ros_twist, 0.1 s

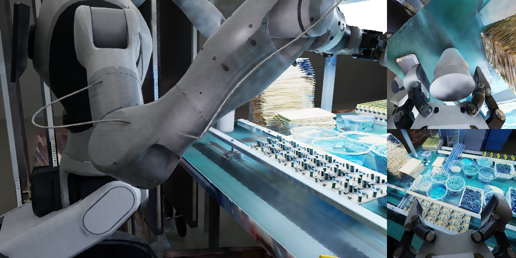R 454 -448 326, 90 36 -24, 37 -93 0, 126. L 511 284 140, 17 29 -94, 87 -50 0, 97. Camera -72 -983 334, 32 92 -23, 94 -33 0

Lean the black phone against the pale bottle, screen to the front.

right_twist: {linear: {x: 0.000, y: 0.000, z: 0.000}, angular: {x: 0.00, y: 0.00, z: 0.00}}
right_gripper: {position: 0.126}
left_twist: {linear: {x: -0.044, y: -0.031, z: 0.136}, angular: {x: 0.01, y: 0.06, z: 0.02}}
left_gripper: {position: 0.098}
